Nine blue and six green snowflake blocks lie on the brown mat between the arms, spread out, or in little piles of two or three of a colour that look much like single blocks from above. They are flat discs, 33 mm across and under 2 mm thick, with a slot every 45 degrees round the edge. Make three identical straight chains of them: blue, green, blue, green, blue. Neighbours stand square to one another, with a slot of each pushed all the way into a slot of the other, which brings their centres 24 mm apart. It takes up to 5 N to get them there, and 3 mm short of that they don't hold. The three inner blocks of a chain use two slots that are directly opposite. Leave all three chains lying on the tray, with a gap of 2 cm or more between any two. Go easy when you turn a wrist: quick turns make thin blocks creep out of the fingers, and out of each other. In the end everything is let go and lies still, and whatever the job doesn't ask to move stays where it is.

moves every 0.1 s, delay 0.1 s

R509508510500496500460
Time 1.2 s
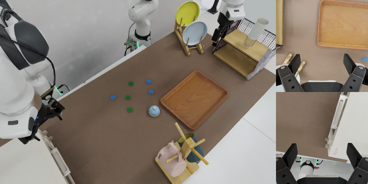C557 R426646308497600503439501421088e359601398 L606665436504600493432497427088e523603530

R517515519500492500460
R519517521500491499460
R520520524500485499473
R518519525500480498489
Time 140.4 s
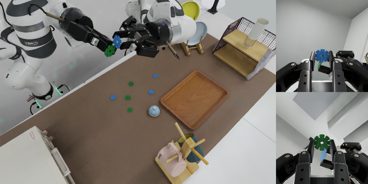C557 R485581336569495428554571546032e333602408 L488576338432462437444472578032e515619494

L501479509495498502490
R499501497 L502490506
R499501497 L502497504
R499501497 L501500503
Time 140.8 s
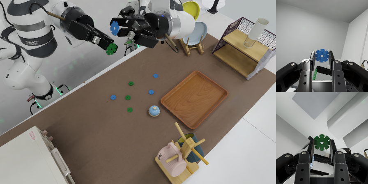C557 R485581337570495428553571547032e333602408 L488569340433457439444475579032e515619494

R498501497 L501502503
R498501497 L500503502
R498501497 L500504502
R498501497 L500503502
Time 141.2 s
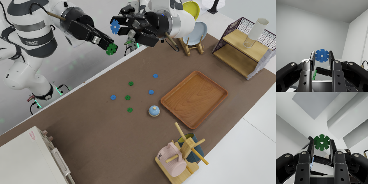C557 R485581337570495428553571546032e333602408 L488569340434457439443475579032e515618494

R499501498 L501502502
hold
hold
hold
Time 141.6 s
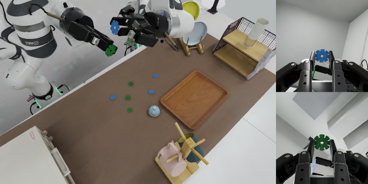C557 R485581336569495428553571546032e333602408 L488569341434458438443474578032e515618495

hold
hold
hold
hold
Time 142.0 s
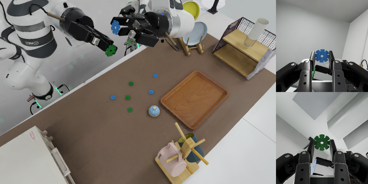C557 R485581336569495428553571546032e333602408 L488569341434458438443474578032e515618495

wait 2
L498501497501502501490
L498502495503502501490
L497503493504503502490
L497504491505503503490
L496505489506504503490
L495506487506504503490
L495505486506504503490
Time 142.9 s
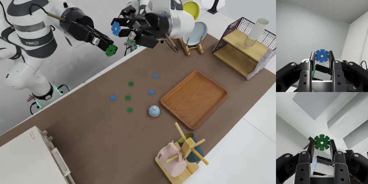C557 R485581336569495428553571546032e333602408 L488570340434458438446470578032e515618495

L494504485506503503490
L494504486506503502490
L494503487505503501490
L494503487505502501490
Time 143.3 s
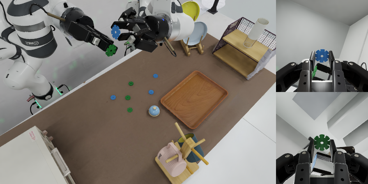C557 R485581336569495428553571546032e333602408 L488571339434458438449465578032e515619494

L494503487504502500490
L494503489504502499490
L494503490503502499490
L494503491503501498490
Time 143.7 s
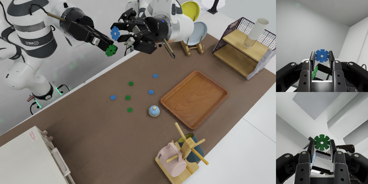C557 R485581336569495428553571546032e333602408 L488571338434458438451462578032e515620492

L494503491502501498490
L494502492502501498490
L495500493
L497496496
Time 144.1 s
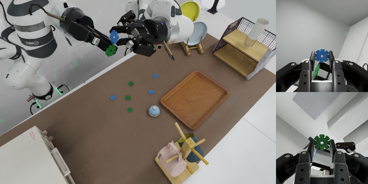C557 R485581336569495428553571546032e333602408 L487573336434459437451461578032e515621491

L499493499
L500493501
L500495502
L500498502
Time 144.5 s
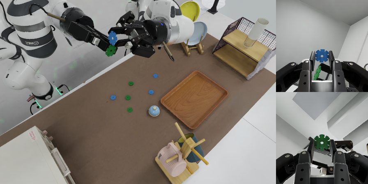C557 R485581336569495428553571546032e333602408 L487572335433460438451461578032e515623489

hold
hold
hold
hold
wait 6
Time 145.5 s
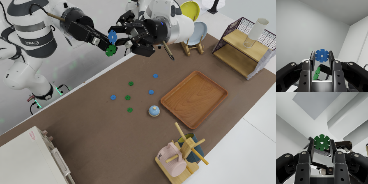C557 R485581336569495428553571546032e333602408 L487572335433460438451461578032e515623489

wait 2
L500499502
L500499502
L499501502
L499503501
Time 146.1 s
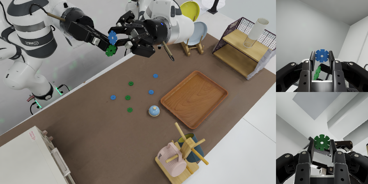C557 R485581336569495428553571546032e333602408 L487572335433460438451461578032e515623489

L499505501
L499506501
L499504501
hold
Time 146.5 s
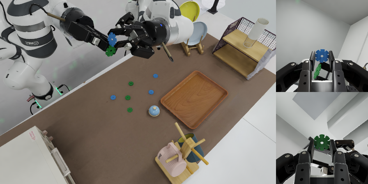C557 R485581336569495428553571546032e333602408 L486574335433461437451460578032e515622490

hold
L501498501
L502498501
L502499501
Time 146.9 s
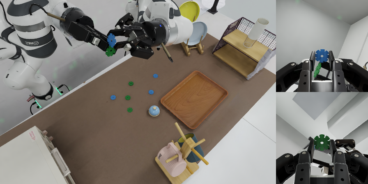C557 R485581336569495428553571546032e333602408 L486574335433461437451461578032e515622490

L502499501
L502499501
L502498501
L502498501
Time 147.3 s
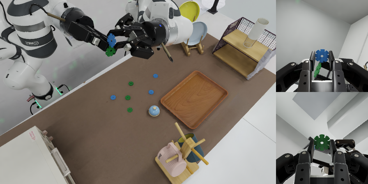C557 R485581336569495428553571546032e333602408 L486574335433461437450461578032e515622490

L502498501
hold
hold
hold
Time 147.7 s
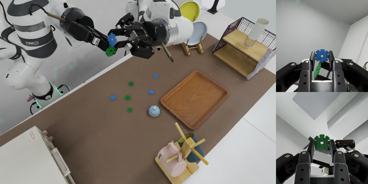C557 R485581336569495428553571546032e333602408 L486574335433460438451461578032e515622490

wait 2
L499502500
L499503500
L499503500
hold
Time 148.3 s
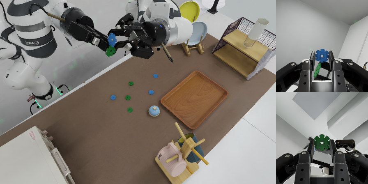C557 R485581336569495428553571546032e333602408 L486574335433460438451461578032e515622490

hold
hold
hold
L500501499
L500501498
L500501498
L500501498
L500501498
L500501498
L500501498
L500501498
L500501498
L500501499
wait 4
L500502499
L499503499
L499503499
L499503499
L499503499
L499502499
L499502500
R500498501 L499502500
R500498501
R500498501
R500498501
R500498501
R500498501
hold
hold
L501497500
R500498501 L502493499
R500498501 L503491499
L503489499
L503491499
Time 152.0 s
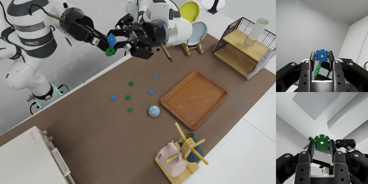C557 R485581337569495428553571546032e332602408 L486574335433459438451462578032e515622490

L502494499
R501502497 L502495498
R501502497 L502495498
R501502497 L502495498
R501502497 L502495498
R501502497 L502495498
R501502497 L502495498
R501502498 L502495499
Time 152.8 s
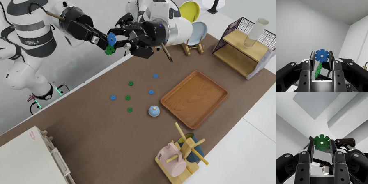C557 R484580337569494428554571546032e332602408 L486574335433459438451462578032e515622490

R502502498 L502495499
R502502499 L501495500
R502502500 L501496501
R502502500 L500498501
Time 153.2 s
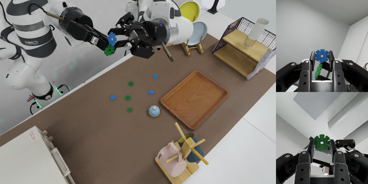C557 R484580336569494428554571546032e332602408 L486573335433459438451461578032e515623490

R503502500
R502502500
R502502500
R502502500 L499501502
R502502500 L499501504
R503502501 L499502507
R503502501 L499503509
R502501501 L498504509
R502501501 L498505510
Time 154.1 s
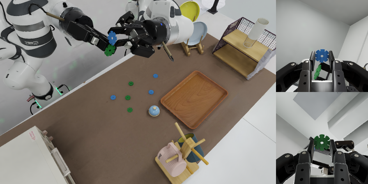C557 R484581336569495428554571546032e332602408 L486573335433460438451461578032e515623489

L498503510
L498502510
L499500510
L499500510
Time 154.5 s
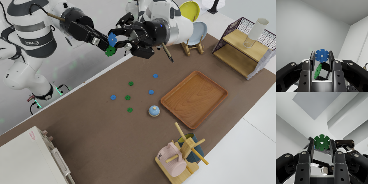C557 R485581336569495428553571546032e333602408 L486574335433460437451461578032e515622490

L499500510
L499502509
L500506505
L500510501
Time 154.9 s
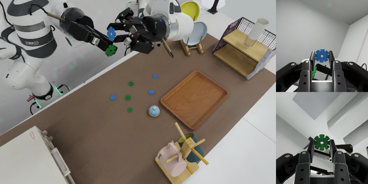C557 R485581336569495428553571546032e333602408 L486571338433460438450462578032e515620492

L500510498
L500507497
L500502497
L501498498
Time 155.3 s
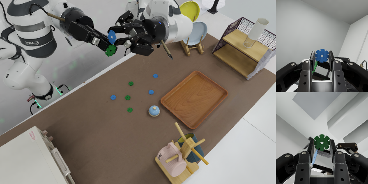C557 R485581336569495428553571546032e333602408 L486574338433460437450461578032e515619493

L501497499
L501497499
L501497499
L500497499
L500497499
L500498499
